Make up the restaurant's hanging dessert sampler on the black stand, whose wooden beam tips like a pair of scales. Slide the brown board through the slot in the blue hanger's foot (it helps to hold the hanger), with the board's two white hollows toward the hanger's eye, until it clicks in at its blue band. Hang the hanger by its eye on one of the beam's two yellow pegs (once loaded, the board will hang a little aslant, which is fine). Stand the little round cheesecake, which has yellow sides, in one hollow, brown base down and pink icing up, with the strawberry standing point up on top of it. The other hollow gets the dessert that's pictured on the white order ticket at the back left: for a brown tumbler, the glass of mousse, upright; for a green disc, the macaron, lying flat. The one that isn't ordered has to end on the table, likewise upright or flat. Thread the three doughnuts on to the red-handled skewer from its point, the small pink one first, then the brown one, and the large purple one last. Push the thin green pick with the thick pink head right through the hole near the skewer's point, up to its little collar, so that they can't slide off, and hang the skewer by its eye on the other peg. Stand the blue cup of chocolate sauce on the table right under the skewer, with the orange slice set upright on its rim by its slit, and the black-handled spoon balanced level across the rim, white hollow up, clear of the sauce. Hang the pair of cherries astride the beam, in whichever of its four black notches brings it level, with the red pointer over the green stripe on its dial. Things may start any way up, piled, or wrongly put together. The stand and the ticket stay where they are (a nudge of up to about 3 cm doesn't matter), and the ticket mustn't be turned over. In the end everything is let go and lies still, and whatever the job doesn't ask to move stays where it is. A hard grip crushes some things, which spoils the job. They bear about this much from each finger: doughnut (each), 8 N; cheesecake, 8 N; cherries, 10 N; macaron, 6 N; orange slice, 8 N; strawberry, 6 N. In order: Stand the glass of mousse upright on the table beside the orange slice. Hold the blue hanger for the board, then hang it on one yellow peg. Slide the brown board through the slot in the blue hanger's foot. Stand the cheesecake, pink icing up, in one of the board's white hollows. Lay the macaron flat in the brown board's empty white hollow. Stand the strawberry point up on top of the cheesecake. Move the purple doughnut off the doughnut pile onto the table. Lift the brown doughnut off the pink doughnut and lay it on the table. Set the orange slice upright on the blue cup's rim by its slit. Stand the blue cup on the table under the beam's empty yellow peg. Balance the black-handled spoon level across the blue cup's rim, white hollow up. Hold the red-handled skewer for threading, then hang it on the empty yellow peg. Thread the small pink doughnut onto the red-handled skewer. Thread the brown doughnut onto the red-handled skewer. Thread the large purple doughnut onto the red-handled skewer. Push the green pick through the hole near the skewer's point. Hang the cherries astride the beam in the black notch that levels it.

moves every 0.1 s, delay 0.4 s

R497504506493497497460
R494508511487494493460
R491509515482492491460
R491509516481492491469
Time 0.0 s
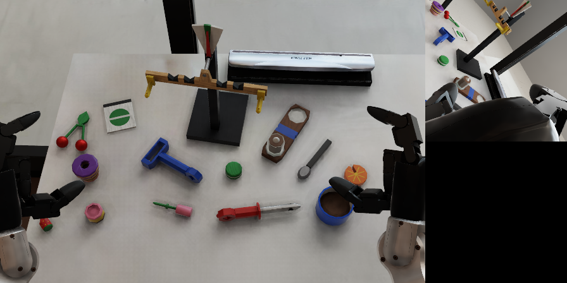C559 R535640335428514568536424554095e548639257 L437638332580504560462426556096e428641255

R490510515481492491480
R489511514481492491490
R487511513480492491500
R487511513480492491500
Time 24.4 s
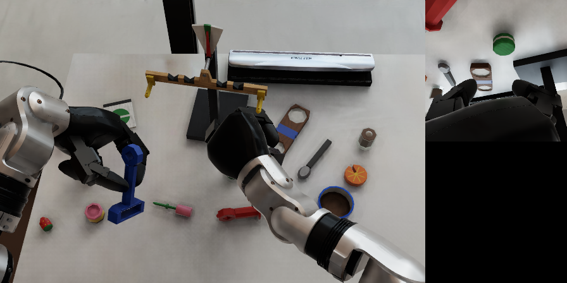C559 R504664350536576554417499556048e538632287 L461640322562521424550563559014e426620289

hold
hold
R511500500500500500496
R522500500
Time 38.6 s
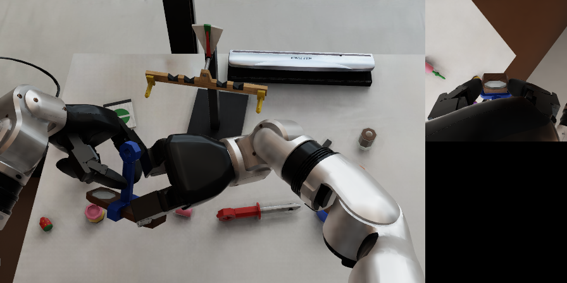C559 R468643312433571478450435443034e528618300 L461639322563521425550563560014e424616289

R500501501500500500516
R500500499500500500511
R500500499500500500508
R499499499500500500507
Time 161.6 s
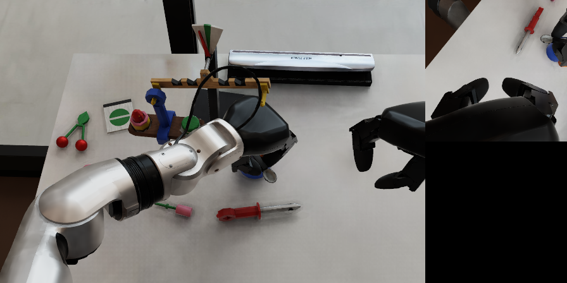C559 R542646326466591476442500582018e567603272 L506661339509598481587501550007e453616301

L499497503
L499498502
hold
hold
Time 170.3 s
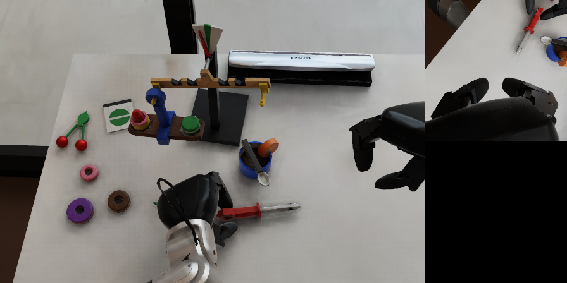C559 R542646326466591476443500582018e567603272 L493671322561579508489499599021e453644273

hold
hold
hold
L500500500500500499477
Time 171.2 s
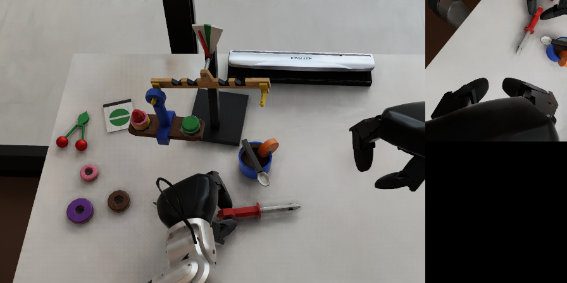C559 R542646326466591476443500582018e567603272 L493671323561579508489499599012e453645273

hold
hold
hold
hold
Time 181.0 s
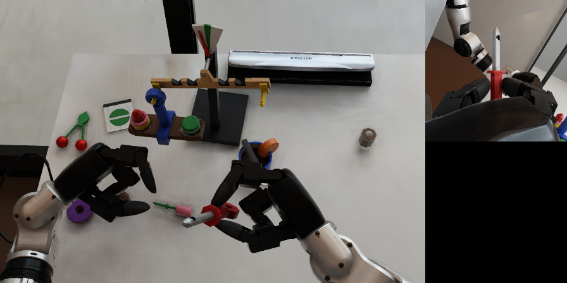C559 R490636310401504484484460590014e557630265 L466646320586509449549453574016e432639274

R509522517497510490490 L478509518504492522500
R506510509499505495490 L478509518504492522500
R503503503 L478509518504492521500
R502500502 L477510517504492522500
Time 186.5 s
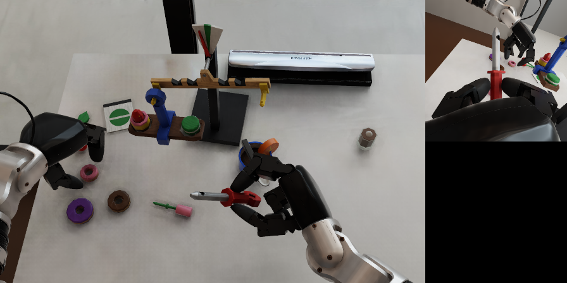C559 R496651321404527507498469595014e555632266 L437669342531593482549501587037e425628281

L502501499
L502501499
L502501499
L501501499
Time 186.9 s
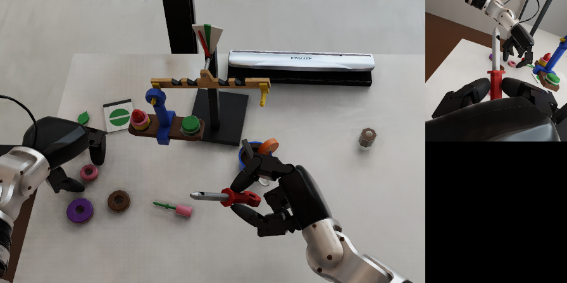C559 R496651321404527507498469595014e555632266 L438671342530594482549501587037e425628282

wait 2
L500501500500500500495
L500501500500500500495
L500501500500500500495
L500501499500500500495
L500501499500500500495
L500501500500500500495
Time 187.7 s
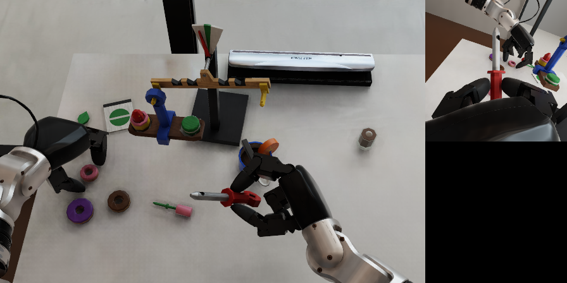C559 R496651321404527507498469595014e555632266 L438671342530594482549501587038e425628282

L500501500500500500495
L500500500500500500495
L500500500500500500495
L500500500500500500495
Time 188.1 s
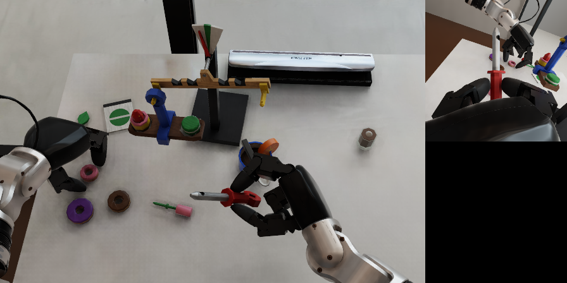C559 R496651321404527507498469595014e555632266 L438671341530594482550501587034e425628282

L500500500500500500495
L500500500500500500495
L500500500500500500495
L499500500500500500495
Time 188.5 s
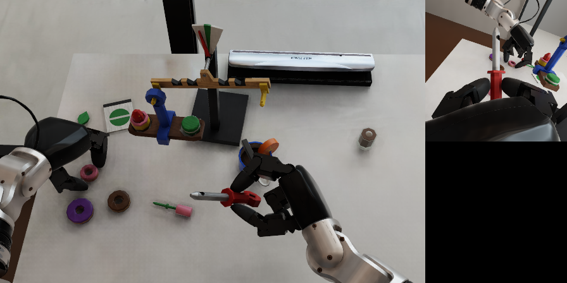C559 R496651321404527507498469595014e555632266 L438671341530594482550501587030e425628282

hold
hold
hold
hold
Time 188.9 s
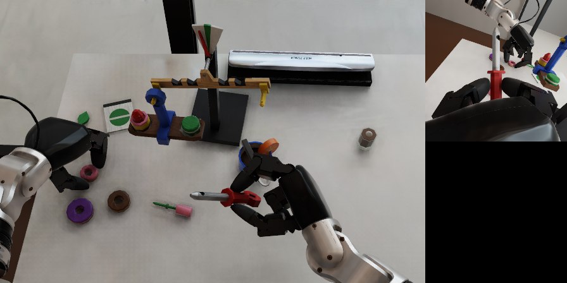C559 R496651321404527507498469595014e555632266 L438672341530594482550501587026e425628282

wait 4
L503487497
L505475495
L515463489504501492500
L522457485509503484500
L528456479511504479500
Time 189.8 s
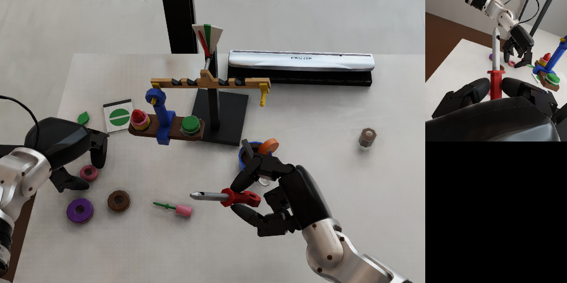C559 R496651321404527507498469595014e555632266 L438671341530594481550501586026e425629281

L530454478512505478500
L532454477513505479500
L532455476513505479500
L536457476512504479500
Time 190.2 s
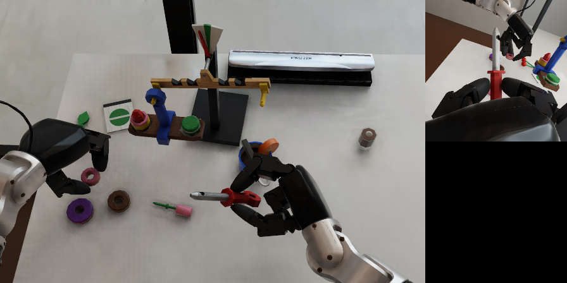C559 R496651321404527507498469595014e555632266 L443661334541590484552492585026e421631272

L539460477512504478500
L538466480511504481500
L534472483509503484500
L530478486507503487500
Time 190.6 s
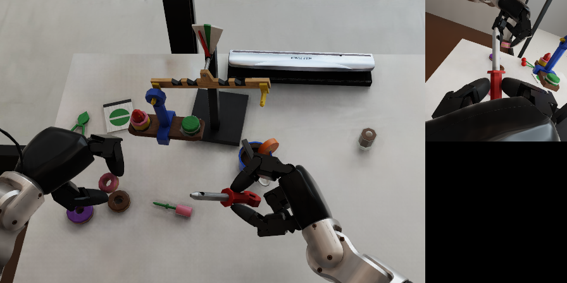C559 R496651321404527507498469595014e555632266 L453649326558581490553472580026e420633263

L520487489504502491500
L517492491503502493500
L517493492503501493500
L517493492503501493500
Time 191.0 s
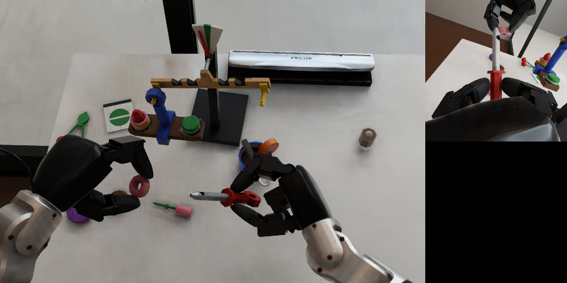C559 R496651321404527507498469595014e555632266 L466638319575567496547451573026e423637258

L514494492502501495500
L512496493502501496500
L511496494502501496500
L509497495501501497500
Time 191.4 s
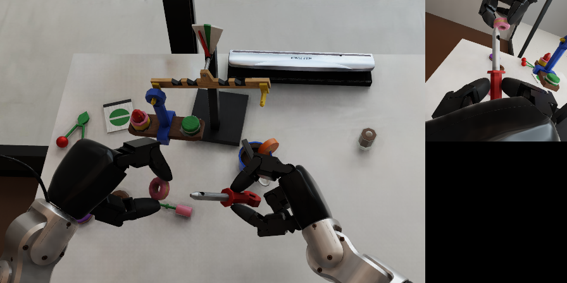C559 R496651321404527507498469595014e555632266 L473634316581558497543443570026e427640256

L509497495501501497500
L509497495501501497500
L508497495501500496500
L505498496
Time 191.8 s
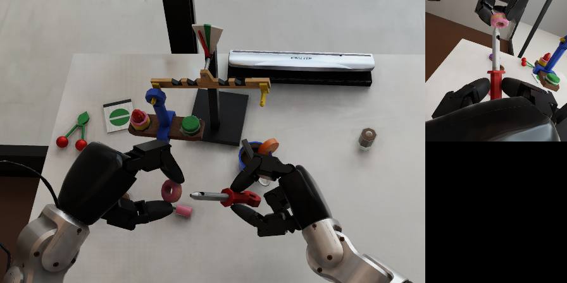C559 R496651321404527507498469595014e555632266 L476633315583555497542440568026e428641256

L503499497
L502500497
L502500497
L502500497
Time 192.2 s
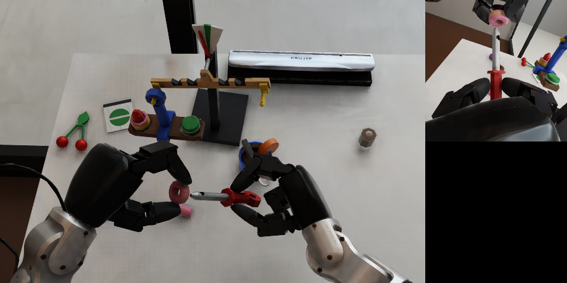C559 R496651321404527507498469595014e555632266 L478632314585553497540438567026e430642255

L502500498
L502500498
hold
hold
hold
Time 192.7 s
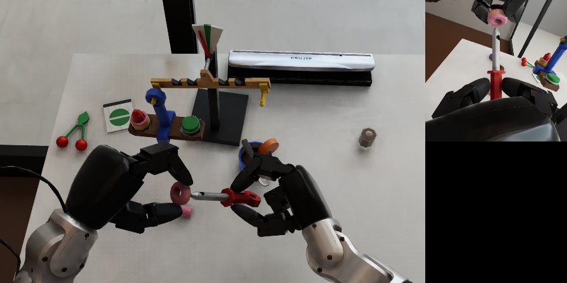C559 R496651321404527507498469595014e555632266 L479632314585552498540438567026e430642255

hold
L502502501500501499500
L504504502500502498500
L503505502
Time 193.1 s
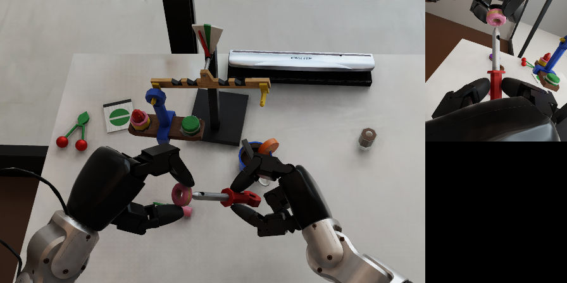C559 R496651321404527507498469595014e555632266 L479632313586552498540438567026e430642255

L504505501
L505505501
L504504501
L504504502
L505504502
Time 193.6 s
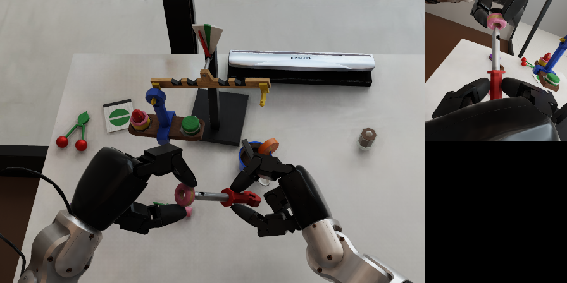C559 R496651321404527507498469595014e555632266 L480633314586550497539437567026e431642255

L504503502
L505504501
L505504502
L504503502
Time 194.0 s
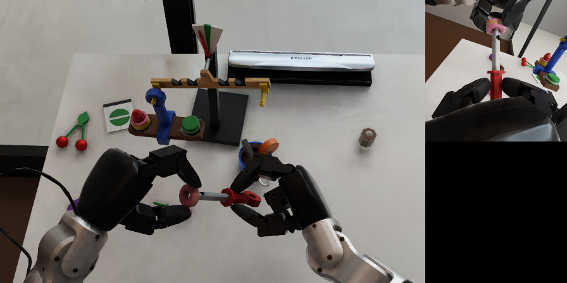C559 R496651321404527507498469595014e555632266 L481635314587550497539437567026e432643255

L504504502
L505505502
L506505502
L504503501
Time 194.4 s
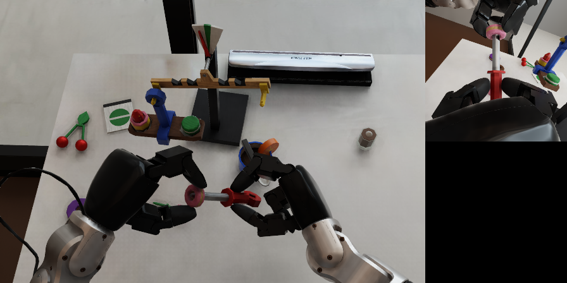C559 R496651321404527507498469595014e555632266 L483636315587550496539437567026e433643256

L502501500
hold
hold
L501500500500500500523
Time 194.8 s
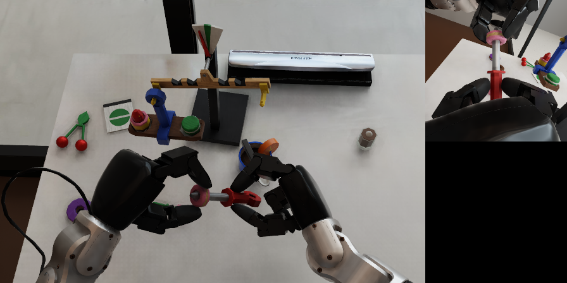C559 R496651321404527507498469595014e555632266 L484638315587550496539437567026e433644256

L501500500500500500523
L500500500500500500515
L500500500500500500510
L500500500500500500508
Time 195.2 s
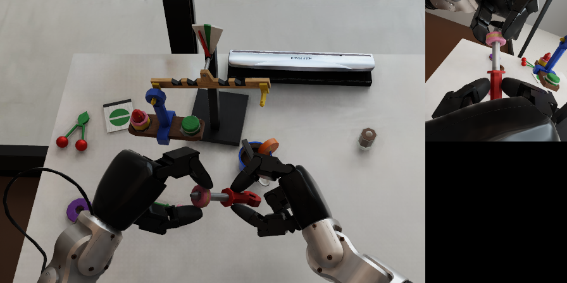C559 R496651321404527507498469595014e555632266 L484638315586550496539437567028e433644256

L500500500500500500506
L500500500500500500506
L500500500500500500505
L500500500500500500505
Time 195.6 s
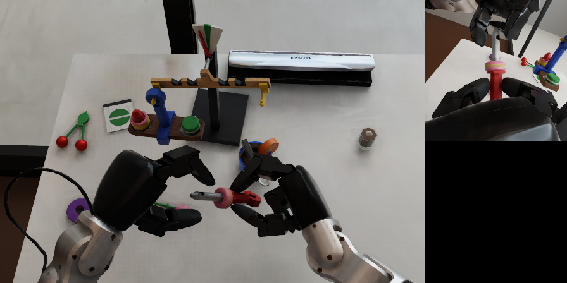C559 R496651321404527507498469595014e555632266 L484638315586550496539437567037e433644256

L500500500500500500505
L489490498500500500505
L478480495500500500505
L471482500498499503500
L471490506496499506500
L470501514492498512500
L468508519490497515500
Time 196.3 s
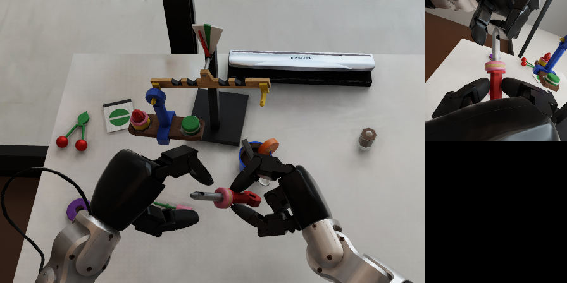C559 R496651321404527507498469595014e555632266 L481636315586552496541437567038e431643257

L465516520488496517500
L465520518488496517500
L475514512492497511500
L477517509492496511500
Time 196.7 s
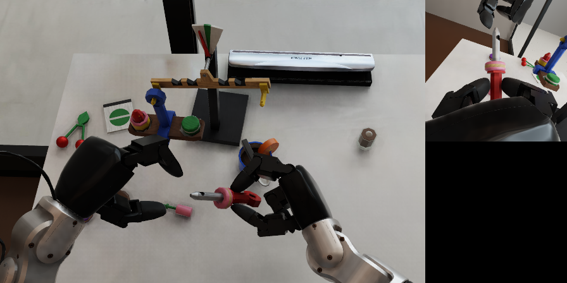C559 R496651321404527507498469595014e555632266 L473634317579560494547446570038e426639258

L475522509491496512500
L478519508493496511500
L479524506492496511500
L480525504492496512500
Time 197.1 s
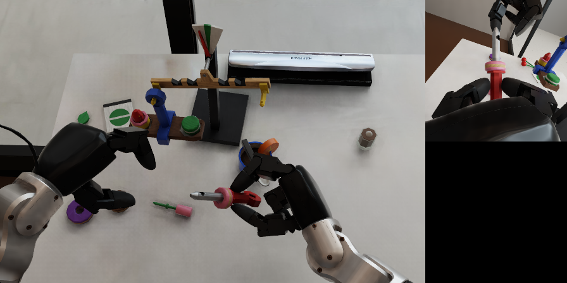C559 R496651321404527507498469595014e555632266 L463641323567573487553465577038e421634263

L479526504492496512500
L483523503493496510500
L487519502495496508500
L489515502496496507500
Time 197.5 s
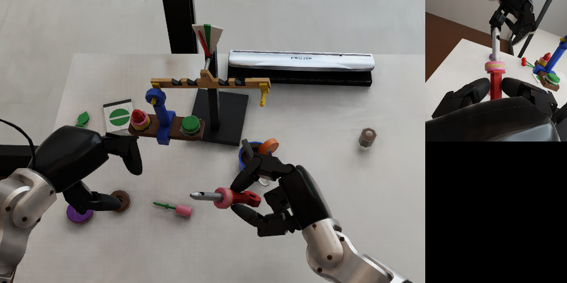C559 R496651321404527507498469595014e555632266 L457648324558579482554479582038e420633264

L490512502497497505500
L492509503498497504500
L493507503498497504500
L493506503499498503500
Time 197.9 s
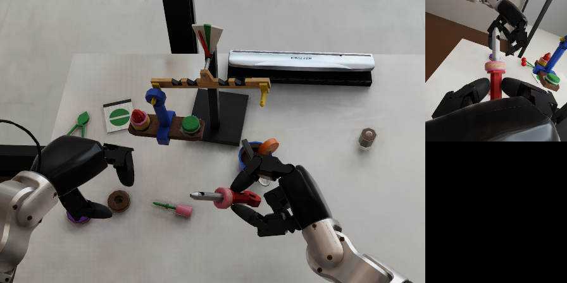C559 R496651321404527507498469595014e555632266 L453656324550584477553492585038e419632265

L493506503499497503500
L493506503499498503500
L494503503499498503500
L495501503
